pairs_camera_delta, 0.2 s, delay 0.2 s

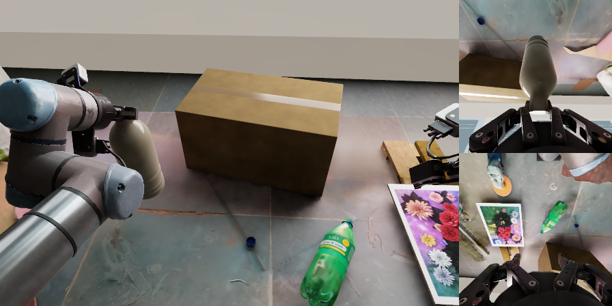R 388 54 557, 8 31 95, -100 0 8, 88. L -258 -95 735, 13 -9 99, -99 -5 12, 41. Camera 866, -5 -72 -69

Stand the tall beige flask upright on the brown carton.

L: position x=+59 y=-105 z=-8 rotation rx=+0.1 ry=+1.1 rz=+1.0 grip=-40
